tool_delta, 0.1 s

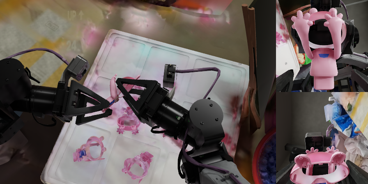R -28 574 302, -84 -4 55, 8 98 18, 59. L -69 584 262, 99 3 -12, 1 -98 -22, 72. Camera 814, 0 89 46, 100 0 0

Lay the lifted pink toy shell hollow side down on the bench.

R500500500500500500487 L507499505503502501499
